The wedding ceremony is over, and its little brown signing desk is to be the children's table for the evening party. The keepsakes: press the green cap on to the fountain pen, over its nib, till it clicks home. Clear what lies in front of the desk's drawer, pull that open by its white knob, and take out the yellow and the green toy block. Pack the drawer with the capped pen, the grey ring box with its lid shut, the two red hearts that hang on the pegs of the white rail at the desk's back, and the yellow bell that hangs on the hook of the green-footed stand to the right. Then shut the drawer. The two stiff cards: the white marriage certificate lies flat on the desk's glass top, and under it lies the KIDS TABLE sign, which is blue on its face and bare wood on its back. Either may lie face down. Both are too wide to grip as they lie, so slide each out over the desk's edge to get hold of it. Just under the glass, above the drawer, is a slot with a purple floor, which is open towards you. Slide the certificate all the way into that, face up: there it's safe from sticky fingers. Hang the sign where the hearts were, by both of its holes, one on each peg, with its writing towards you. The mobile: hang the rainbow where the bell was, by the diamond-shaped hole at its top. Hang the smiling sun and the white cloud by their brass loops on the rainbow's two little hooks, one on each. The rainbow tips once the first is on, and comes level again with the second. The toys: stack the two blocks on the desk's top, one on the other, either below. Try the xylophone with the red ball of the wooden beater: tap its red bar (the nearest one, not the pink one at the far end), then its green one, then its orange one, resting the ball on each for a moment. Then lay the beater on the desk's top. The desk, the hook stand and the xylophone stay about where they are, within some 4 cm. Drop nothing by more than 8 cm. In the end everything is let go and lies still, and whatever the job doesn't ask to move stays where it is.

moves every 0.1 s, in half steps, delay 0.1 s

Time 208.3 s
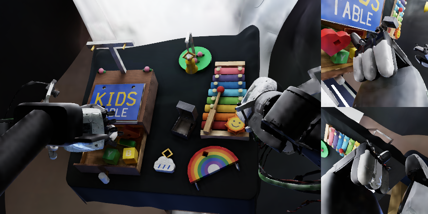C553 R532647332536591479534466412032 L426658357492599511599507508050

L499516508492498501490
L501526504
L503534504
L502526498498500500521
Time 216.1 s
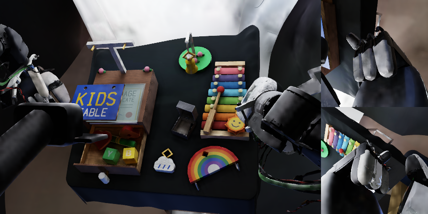C553 R532647332536591479534466412032 L401660380593534486466594502034

L506500511506502499500
L508502513506500499500
L508500513508500497500
L506500509
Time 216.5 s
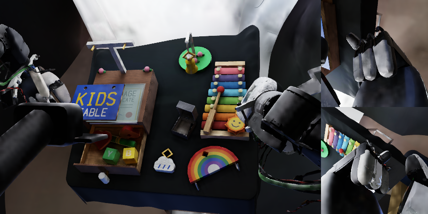C553 R532647332536591479534466412032 L402660381593533486467594503034

L503500506
hold
hold
hold
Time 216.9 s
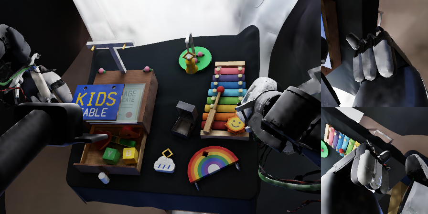C553 R532647332536591479534466412032 L403661381593533486467594505034

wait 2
L512496496
L525494494
L535490488
L535488488
L517492491500502500467
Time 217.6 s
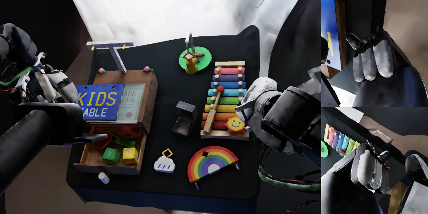C553 R532647332536591479534466412032 L409660381594533487468595504034

L503496495500500500467
L496500499500500502482
L494500501
L496500501
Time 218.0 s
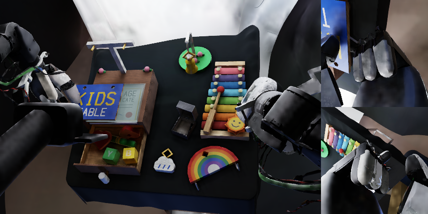C553 R532647332536591479534466412032 L410659380594532486468595505005

hold
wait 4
L488480502
L476460502
L449438521516488501500
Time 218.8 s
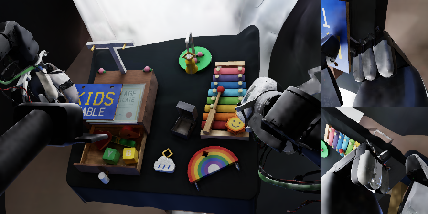C553 R532647332536591479534466412032 L409657380593534485467594506005

L423426539533478503500
L401430537555470503500
L389440529571464502500
L416452510580466505500
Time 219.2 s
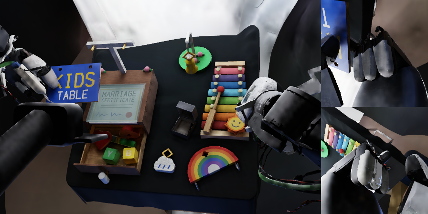C553 R532647332536591479534466412032 L397646389591540508459588524005

L449458500582464507500
L483464493578468507500
L508468487572474506500
L515478471556486509500
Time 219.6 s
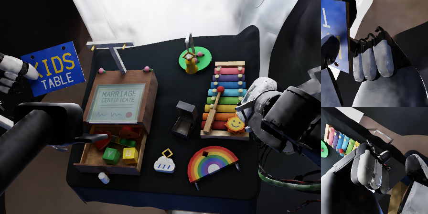C553 R532647332536591479534466412033 L387640394581531551444566550005

L515494455538496512500
L509502454530500511500
L508506448525506514500
L511506443521512515500
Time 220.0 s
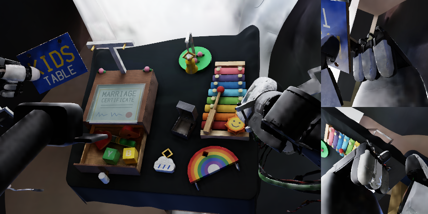C553 R532647332536591479534466412033 L390636390576516563437544564005

L518504440518516513500
L546504446520530511500
L567506452522542511500
L597522486523550504500
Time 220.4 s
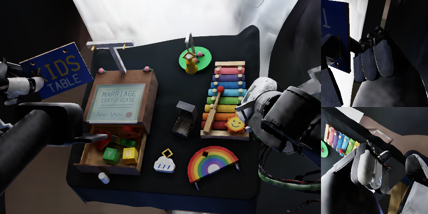C553 R532647332536591479534466412033 L398634382585509553447526581005

L617534519526552500500
L620540541522542496500
L609542549517532495500
L581530547511520494500
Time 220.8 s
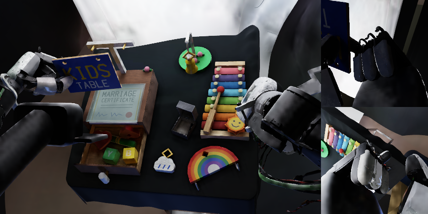C553 R532647332536591479534466412033 L417638385597505525475509596005

L552522546505510495500
L529514526
L510504512
L503500504
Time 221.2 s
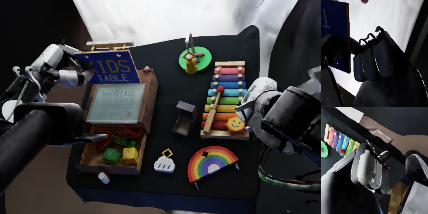C553 R532647332536591479534466412033 L426642391598503517483505598005

hold
hold
L506502509
L513504516504500497500
L511504514
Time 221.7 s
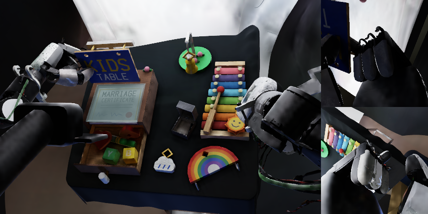C553 R532647332536591479534466412033 L426641393598502518482505598005

L509504505
L504502499
hold
hold
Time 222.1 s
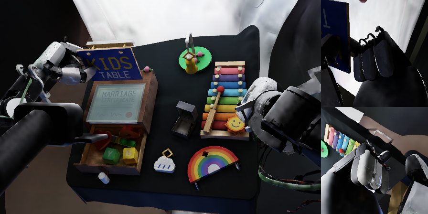C553 R532647332536591479534466412033 L427642394598501517482504598005

L504502499
L506502499498502500500
L506502499
hold
hold
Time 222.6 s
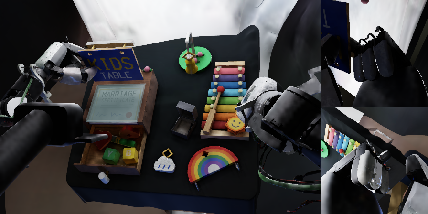C553 R532647332536591479534466412033 L428642394599501517483505598005

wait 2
L501502506
L502504512
L502504514
L502502510
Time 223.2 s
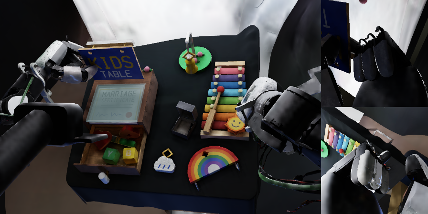C553 R532647332536591479534466412033 L428642395599502517483505598005

L504502510
L504502513
L503502516
L504502512
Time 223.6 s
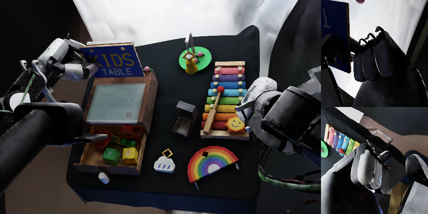C553 R532647332536591479534466412033 L428643398599502517483505598005

L503502506
hold
hold
hold
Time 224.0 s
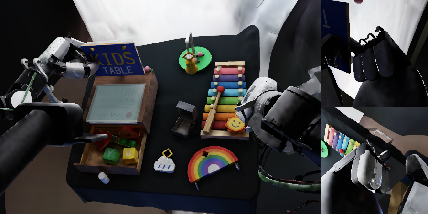C553 R532647332536591479534466412033 L428643399599502517483505598005

R469502509500492502505 L500502500
R438506516499484506505 L500504500
R395510526499472508506 L500504498502500500522
R365512531498464511506 L500502500502498502522
R349510533500458510508 L474502502500498502514
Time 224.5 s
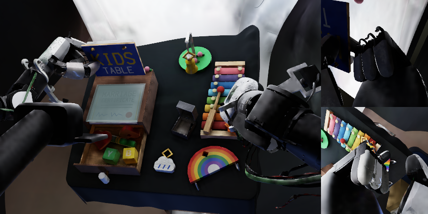C553 R521648335535592481542467416033 L428643399599501517483504598008

R343506532500460512507 L450500506500500500509
R342510526502458510509 L432506503504502513506
R342514522501458508508 L419506503511500527505
R339516517501458508509 L421500487522504545505
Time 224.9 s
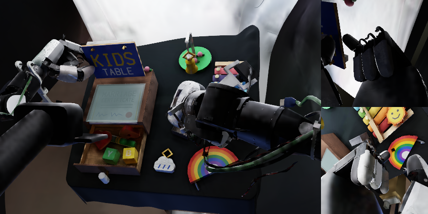C553 R495650341533594490563471428037 L422644398599504515485502599015

R340518510502460510508 L423500474530510560505
R339516506504460510507 L425496464533512565500
R338512503504462510506 L427496461534512569500
R338514501505464507506 L428492459532514570500
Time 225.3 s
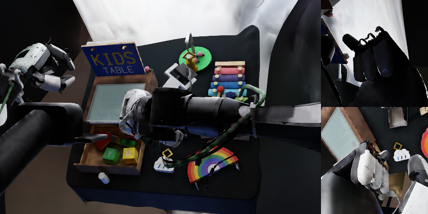C553 R468652344529596499579476444040 L408646394590543513497477597016

R338518499505464507505 L430492459532514568500
R357530495505466505505 L431492461532514570500
R375538490503470506505 L435492460530514570500
R407538489501478504505 L439492460530514570500
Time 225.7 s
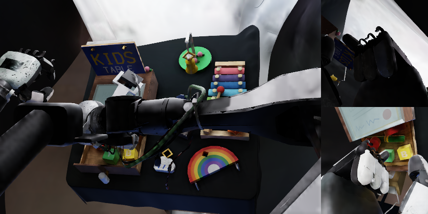C553 R442656346524597509590482460041 L394645387560578519524460588016

R433532489500484502505 L441492459528514568500
R462518492500492502505 L449494462522514559500
R483506493500496502505 L456496467519512552500
R493502497500498500505 L465498475514508538500
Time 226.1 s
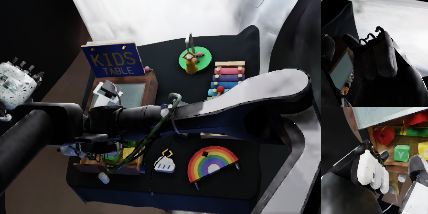C553 R432661345522597512593483468042 L383644381522592532551461577016

R496500499 L476500480509506527500
R495500497 L488502488505504515500
R497500496 L497502494
hold
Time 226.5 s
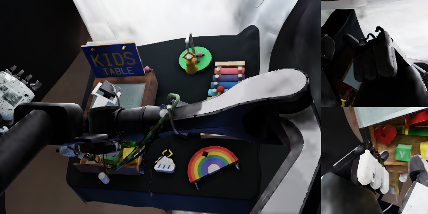C553 R431661345522597512593483468042 L379643378508592538560465572016

hold
hold
hold
hold
hold
